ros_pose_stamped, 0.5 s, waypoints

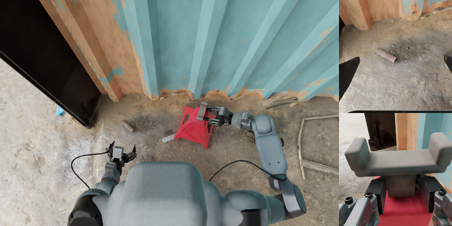R 444 -158 271, 29 90 -34, 95 -30 0, 39. L 297 216 238, 81 -12 -58, -15 -99 -1, 101. Camera 46 -10 1537, 30 1 -95, 1 -100 0
right_pose: {position: {x: 0.4437, y: -0.1585, z: 0.2708}, orientation: {x: -0.661, y: -0.482, z: -0.464, w: 0.339}}
right_gripper: {position: 0.0389}
left_pose: {position: {x: 0.2966, y: 0.2158, z: 0.2384}, orientation: {x: 0.887, y: -0.068, z: 0.456, w: 0.031}}
left_gripper: {position: 0.1014}

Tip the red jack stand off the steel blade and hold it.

right_pose: {position: {x: 0.4443, y: -0.1581, z: 0.2708}, orientation: {x: -0.662, y: -0.481, z: -0.464, w: 0.339}}
right_gripper: {position: 0.0000}
left_pose: {position: {x: 0.2967, y: 0.2159, z: 0.2385}, orientation: {x: 0.887, y: -0.068, z: 0.457, w: 0.030}}
